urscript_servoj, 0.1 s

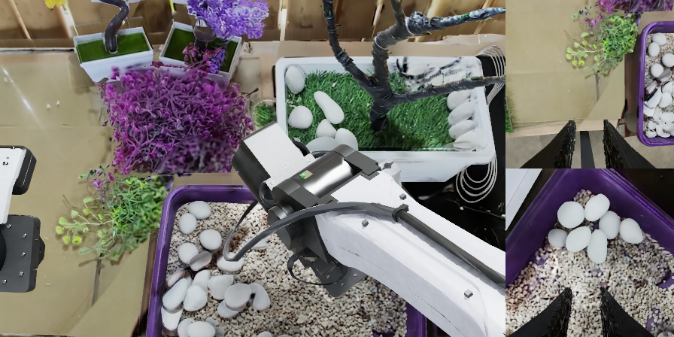R joints 35 100 67 -55 20 91, 288 -97 71, 22 -27 -94, -83 -55 -4, 27. L joints 7 67 58 -61 10 9, 251 234 169, 36 -12 -93, -8 -99 10, 26. Camera 36 6 762, 46 0 -89, 0 -100 0
servoj([0.6102, 1.7531, 1.1697, -0.9530, 0.3446, 1.5910]) # right
rq_move(182) # right
servoj([0.1267, 1.1616, 1.0182, -1.0693, 0.1684, 0.1526]) # left
rq_move(185) # left

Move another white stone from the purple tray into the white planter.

servoj([0.6082, 1.7673, 1.1666, -0.9860, 0.3417, 1.5905]) # right
rq_move(184) # right
